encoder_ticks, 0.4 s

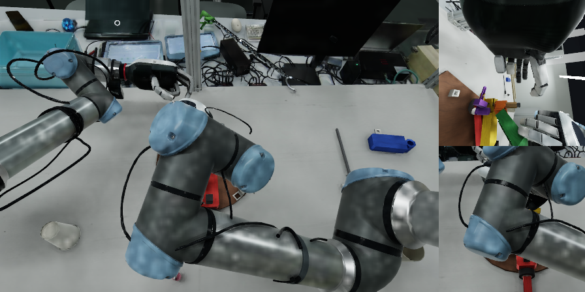R joints 30 -23 91 -249 -71 -115, 555 35 246, -10 23 -97, 89 46 2, 63, tips -29 99 197, -28 176 197, -52 159 185, -19 106 114, -62 116 85. L joints -58 -158 -23 -53 133 8, 713 38 270, -68 -57 46, -49 82 28, 55, tips -66 -95 181, -64 -169 184, -84 -159 173, -37 -102 119, -79 -117 77. Camera 186 -29 844, 50 -7 -86, -6 -100 5
2395,1788,3088,-790,1240,739,63,-29,99,197,-28,176,197,-52,159,185,-19,106,114,-62,116,85,1386,252,1785,1445,3558,2134,55,-66,-95,181,-64,-169,184,-84,-159,173,-37,-102,119,-79,-117,77

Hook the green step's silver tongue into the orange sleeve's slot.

2381,1805,3068,-801,1263,716,17,-29,98,197,-29,175,197,-52,159,185,-18,106,114,-62,116,85,1386,252,1785,1445,3558,2134,60,-66,-95,181,-64,-168,184,-84,-159,173,-37,-102,119,-79,-117,77
